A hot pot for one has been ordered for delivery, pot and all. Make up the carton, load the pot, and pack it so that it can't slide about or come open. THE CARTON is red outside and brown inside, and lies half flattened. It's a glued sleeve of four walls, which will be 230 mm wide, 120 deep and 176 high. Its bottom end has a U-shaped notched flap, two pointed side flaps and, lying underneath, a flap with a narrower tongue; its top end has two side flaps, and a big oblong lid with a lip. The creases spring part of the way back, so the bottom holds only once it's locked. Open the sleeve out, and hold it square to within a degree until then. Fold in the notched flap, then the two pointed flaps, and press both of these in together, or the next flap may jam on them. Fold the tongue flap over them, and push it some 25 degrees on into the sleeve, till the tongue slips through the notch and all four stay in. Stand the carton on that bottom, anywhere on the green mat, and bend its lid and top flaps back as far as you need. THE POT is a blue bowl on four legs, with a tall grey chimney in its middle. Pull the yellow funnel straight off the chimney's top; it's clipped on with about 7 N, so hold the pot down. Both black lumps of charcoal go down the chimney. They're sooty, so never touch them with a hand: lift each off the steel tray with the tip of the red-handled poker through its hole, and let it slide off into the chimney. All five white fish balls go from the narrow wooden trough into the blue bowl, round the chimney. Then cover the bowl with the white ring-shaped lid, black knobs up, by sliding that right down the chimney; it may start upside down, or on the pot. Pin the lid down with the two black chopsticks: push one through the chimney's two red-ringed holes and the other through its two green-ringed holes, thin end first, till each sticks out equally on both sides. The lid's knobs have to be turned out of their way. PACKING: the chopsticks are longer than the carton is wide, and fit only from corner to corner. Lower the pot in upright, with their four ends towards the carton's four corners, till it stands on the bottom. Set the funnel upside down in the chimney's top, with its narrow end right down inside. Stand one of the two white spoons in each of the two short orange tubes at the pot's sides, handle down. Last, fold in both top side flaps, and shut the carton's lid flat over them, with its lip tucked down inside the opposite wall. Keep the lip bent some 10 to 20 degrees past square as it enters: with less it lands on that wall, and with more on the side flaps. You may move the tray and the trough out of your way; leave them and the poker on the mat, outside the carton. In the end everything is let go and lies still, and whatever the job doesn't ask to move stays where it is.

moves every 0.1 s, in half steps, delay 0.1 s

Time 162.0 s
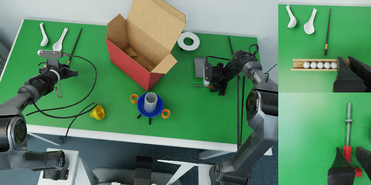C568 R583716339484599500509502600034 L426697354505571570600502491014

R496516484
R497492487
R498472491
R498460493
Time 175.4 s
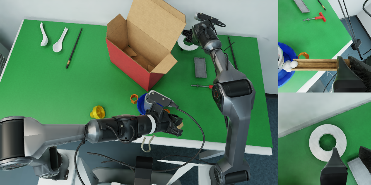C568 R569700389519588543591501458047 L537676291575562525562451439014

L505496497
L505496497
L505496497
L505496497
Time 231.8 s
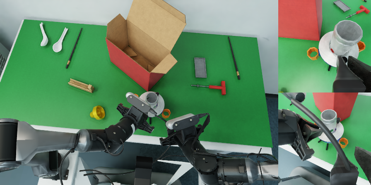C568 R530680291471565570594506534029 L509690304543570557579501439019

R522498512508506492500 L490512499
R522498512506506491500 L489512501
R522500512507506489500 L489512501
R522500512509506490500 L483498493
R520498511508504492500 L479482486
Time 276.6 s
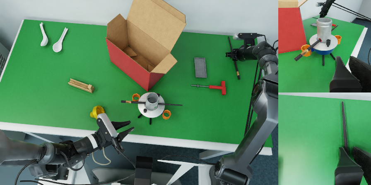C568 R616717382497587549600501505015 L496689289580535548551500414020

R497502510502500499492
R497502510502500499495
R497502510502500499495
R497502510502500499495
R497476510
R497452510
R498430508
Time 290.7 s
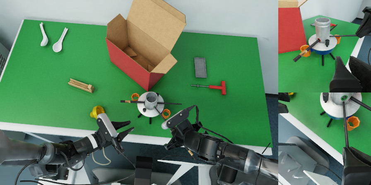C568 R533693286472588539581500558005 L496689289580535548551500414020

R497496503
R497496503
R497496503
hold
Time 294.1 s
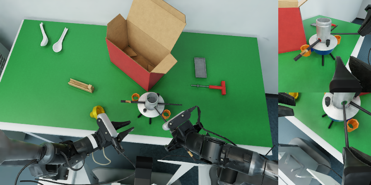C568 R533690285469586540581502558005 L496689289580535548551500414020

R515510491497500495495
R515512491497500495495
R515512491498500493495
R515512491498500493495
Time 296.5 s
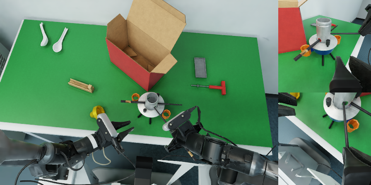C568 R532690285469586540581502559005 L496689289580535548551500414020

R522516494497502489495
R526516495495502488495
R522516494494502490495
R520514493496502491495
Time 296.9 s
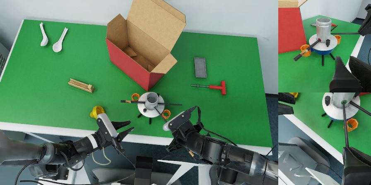C568 R533690285470587540581500559005 L496689289580535548551500414020

R517514492496502493495
R517514492496502493495
R517512492496502493495
R515512491496502493495
R515512491496502493495
R515512491495502495495
R515512491495502495495
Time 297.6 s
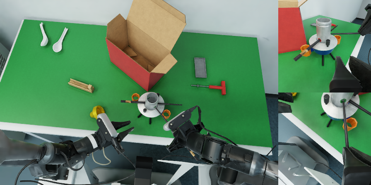C568 R534691285471587540581500559005 L496689289580535548551500414020

R515512491495502495495
R515512491495502495495
R514512493497502495495
R514512493497502495495
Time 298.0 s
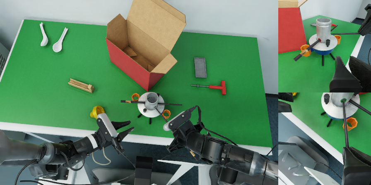C568 R534691285471587540580500560005 L496689289580535548551500414020

R515512491495504495495
R515512491495504495495
R514512493497502495495
R514512493497502495495
R515512491497502495495
R515512491495502495495
R514512493497502495495
R514512493497502495495
R514512493495504495495
R514512493497502495495
R514512493497502495495
R515512491495502495495
R512510493497504495495
R512508495497504495495
R509508496497504495495
R509510498497504495495
R509508498497502495495
R506508500
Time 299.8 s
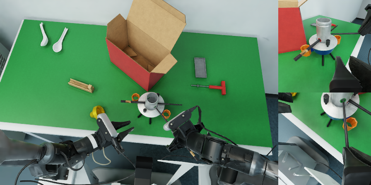C568 R534691285471587540581500559005 L496689289580535548551500414020

R506506500
R507506498
R507506498
R507506498
R507506498
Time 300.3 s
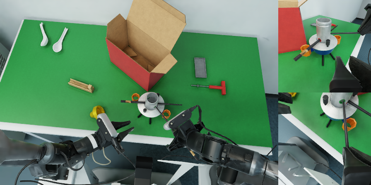C568 R534690286471587540581500559005 L496689289580535548551500414020

R505506495
R505506495
R505506495
R505506495
R505508495
R505508495
R505506495
R505506495
R505506495
R505506495
R505506495
R505506495
R505506497
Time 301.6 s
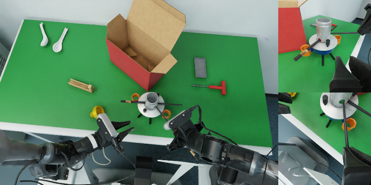C568 R534690286471587540581500559005 L496689289580535548551500414020

R505504497
R505504497
R505504497
R505504497
R505504497
R505504497
R505504497
R505504497
R502504499
hold
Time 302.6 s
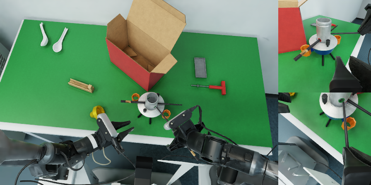C568 R535691285472587540581500558005 L496689289580535548551500414020

hold
R504504491
R508506486502500501495
R511508482502498501495
R511508490
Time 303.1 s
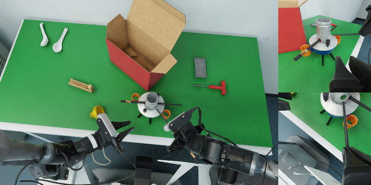C568 R535692284472588539581500558005 L496689289580535548551500414020

R507502498
R504500501
R500498506
R497498510
R494498513
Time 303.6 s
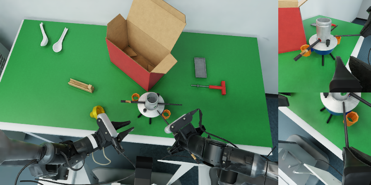C568 R535692283472588539581500558005 L496689289580535548551500414020

R492498516
R490494514
R489494510
R490494506
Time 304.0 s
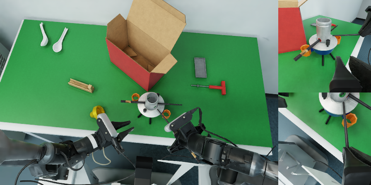C568 R536692284473588539581499558005 L496689289580535548551500414020

R491494504
R493494504
R493494504
R493494504
R493494504
R493494504
R493494504
R493494504
R495494503
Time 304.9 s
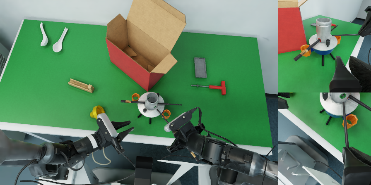C568 R535692285472587540581499559005 L496689289580535548551500414020

R497496503
hold
hold
hold
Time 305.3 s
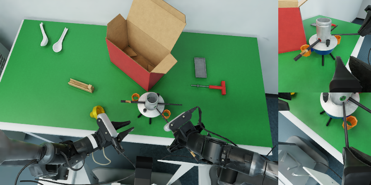C568 R535692285471587540581499559005 L496689289580535548551500414020

hold
R496498501501500502495
R495498503
R495498505
R495496505501500502495
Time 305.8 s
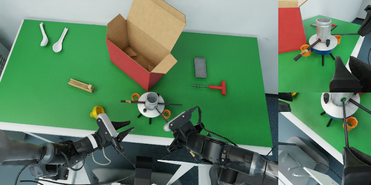C568 R534691285471587540581500559005 L496689289580535548551500414020

R497496505
hold
hold
hold
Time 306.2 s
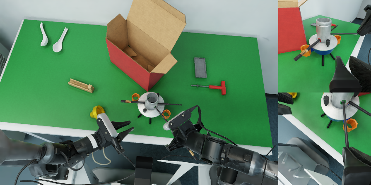C568 R534691286470586541581500559005 L496689289580535548551500414020

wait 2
R498500501
R495500505
R492500508
R491500510
R491500510
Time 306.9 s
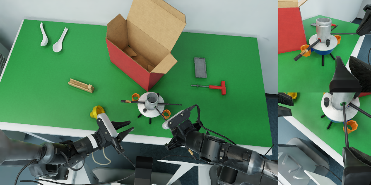C568 R533691287470586541581500559005 L496689289580535548551500414020

R491500510
R494500507
R498502501
hold
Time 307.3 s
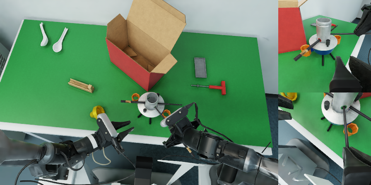C568 R531691288470586541581500559005 L496689289580535548551500414020

hold
hold
R494500509
R487500519
R481496526
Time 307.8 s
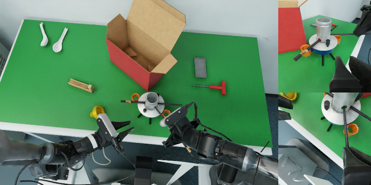C568 R531691289471587541581500559005 L496689289580535548551500414020

R478494529
R483498526
R486498521
R487498517
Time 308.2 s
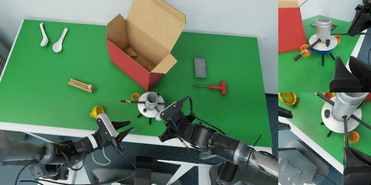C568 R528691294471587540581500559005 L496689289580535548551500414020

R487498517
R481498524
R475498533
R471498538502498501495
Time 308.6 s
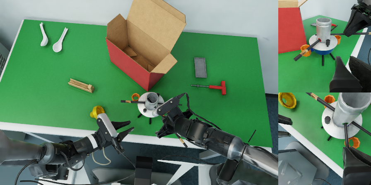C568 R526691296471587540581500559005 L496689289580535548551500414020

R471498540
R478498529
R485498519
R494498509
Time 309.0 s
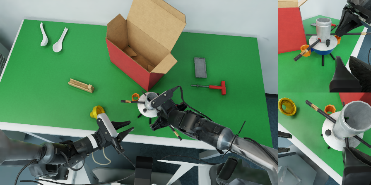C568 R521691302471587541580499559005 L496689289580535548551500414020

R497498503
R498498501499500502515
R498498501499500502515
R498498501500500500511
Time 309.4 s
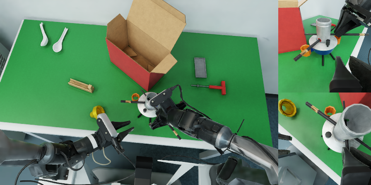C568 R521691303471587540580500559013 L496689289580535548551500414020

hold
hold
hold
hold
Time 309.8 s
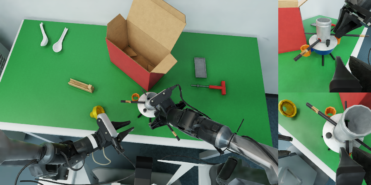C568 R520691304470587540580500559019 L496689289580535548551500414020

R516506477503500503500
R533514455
R547520438505500503500
R551522433507500504500
R538514452507500504500
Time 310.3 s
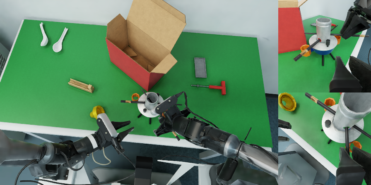C568 R524692298470586541581500559019 L496689289580535548551500414020

R522508471
R510504486
R506502491
R507504496500498500480
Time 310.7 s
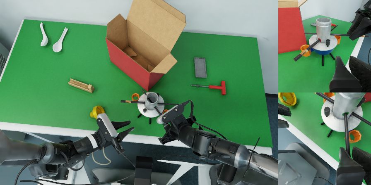C568 R528694293468584544581500558019 L496689289580535548551500414020

R507504496500498500480
R505504495501498498493
R505504495500498500494
R505504495500498500494
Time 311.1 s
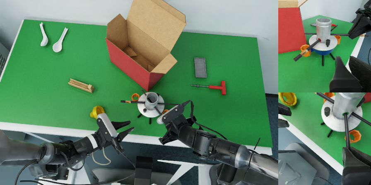C568 R528693292468584544581500559006 L496689289580535548551500414020

R505504495
R499502504499498498494
R493500511497498497494
R486496521495498497494
R481496526495500497494
R477498531
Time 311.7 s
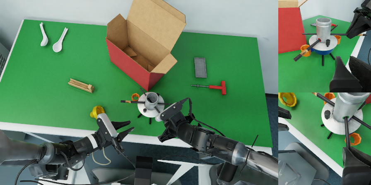C568 R527693295469585543581500559006 L496689289580535548551500414020

R474498535
R471500538
R471500540498500499494
R478500529
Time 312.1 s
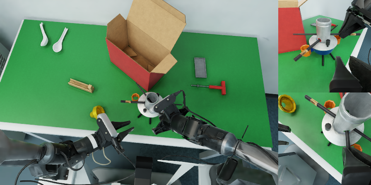C568 R522692301470586542581499559006 L496689289580535548551500414020

R487500519
R494502509
R497502503
R500502500498498499514
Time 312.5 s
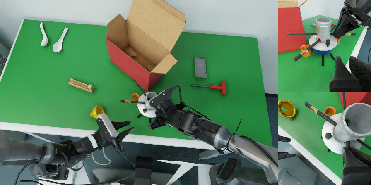C568 R520692304470586542581499559006 L496689289580535548551500414020

R500502500498498499514
R500502500498500499510
hold
hold
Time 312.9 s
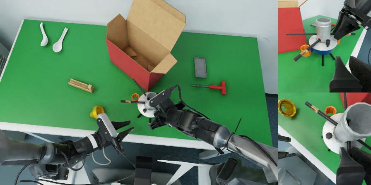C568 R520693304470586541580500560018 L496689289580535548551500414020

hold
R508478492
R515456481
R526424465
R533402453
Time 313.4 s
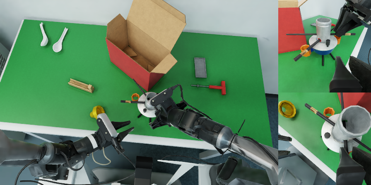C568 R521689303471586541581499558018 L496689289580535548551500414020

R527428462
R517464475
R507490487
R503496490
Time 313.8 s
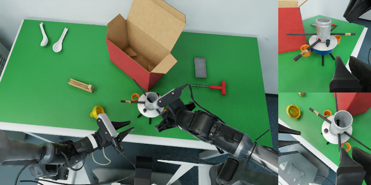C568 R525678299471586541582500558018 L496689289580535548551500414020

R500496492
R500496494
R500496494
R500496494
R500496494
R500496494
R502496494
R501496496
R501496496
R501496496
R500496494
R500496494
R501496496
R501496496
R501496496
R501498496
R501498496
R501496496
R501496496
R501496496
R501498496
R523488514505502503481 L509494515491502502540
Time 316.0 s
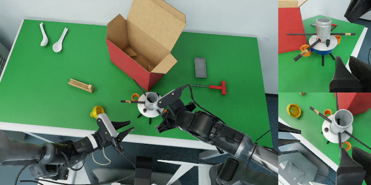C568 R525678298471586541581500558018 L496689289580535548551500414020

R546478531509508506481 L516486527481504503540
R562472541512510509494 L523480531474506504537
R565474544514512510500 L524474527475504508518
R567476545516512510500 L517472529476498514507
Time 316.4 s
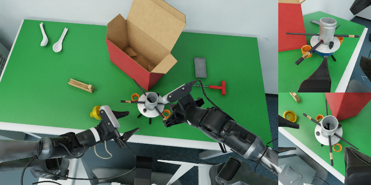C568 R532674303470583547584500555000 L498688294580542544551493414068

R565476544516512510500 L513472530477494517500
R565476542518514509500 L511472530477492517500
R565474544518516509500 L512472526479490517500
R565474544518516509500 L510470525481488518500
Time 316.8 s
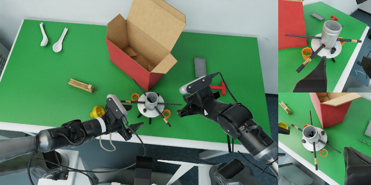C568 R543669311470577556588500547000 L501684298574554539554486417072

R567472545521516508500 L510472523482486520500
R567472543521516508500 L511476521484484523500
R565472542521518508500 L508478523486482523500
R565472542521518508500 L509478521490480520500
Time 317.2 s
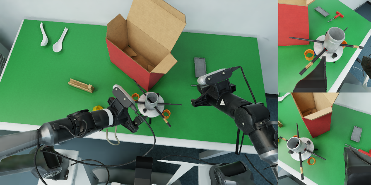C568 R554663319473569567592500538000 L503679301565566538561484422072

R560474539521518508500 L510482517493480519500
R553476535519516505500 L510484515494480515500
R544482528515514504500 L509486515496482514500
R532490519510510503500 L506488510497488510500
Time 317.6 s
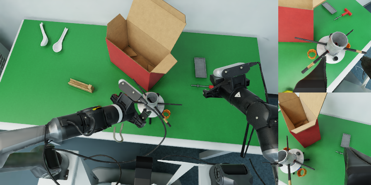C568 R564658325477560576596500529000 L505677303554573540570487430072

R518500511503506503500 L507488512501482511500
R509504506 L511486513503478513500
R505508503 L514482516503476513500
R505508503 L509484515504482509500
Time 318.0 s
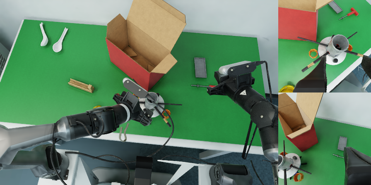C568 R566656326478557579596500527000 L507675304546577545577491436072

R505508503 L507486512504482507500
R505508503 L508488510506482508500
R503508503 L510486511506480508500
R503508503 L509484513508478508500
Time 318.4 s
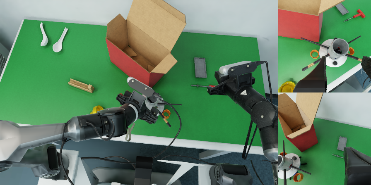C568 R567656326478557579596500527000 L509674305539578549582495443072

R503508503 L505486512506482508500
R503508503 L502488509505488503500
R503508503 L498492508504494501500
R503508503 L498492506
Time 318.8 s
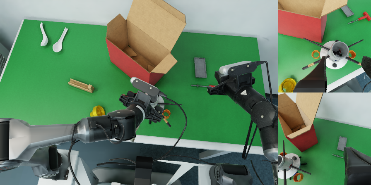C568 R567656326478557579596500527000 L511673306531578554587500450072

R501506502 L498492506
R501506502 L498492506
R503506503 L498494506
R502506501 L499494504
R502506501 L498494506
R501506502 L499494504
R503508503 L498494506
R503506503 L498492506
R502506501 L498492506
R502506501 L498494506
R502506501 L498492506
R503508503 L498492506
R503508503 L498492506
R501506502 L498492506
R502506501 L498492506
R502506501 L499494504
R501506502 L499496502
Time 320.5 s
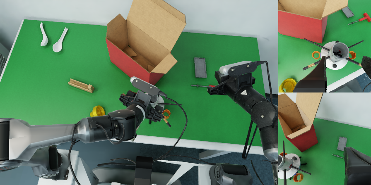C568 R567656326478557579596500527000 L511673307531578555587500451072

R501508502
R501506502
R502506501
R502506501
R501506502
R501508502 L507518512
R501508502 L516538527
R502506501 L523552537
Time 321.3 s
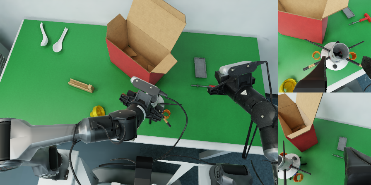C568 R567656326478557579596500527000 L511673307530578555587501451072

R502506501 L526558542
R501506502 L517544529
R503508503 L510528517
R501508502 L504514509
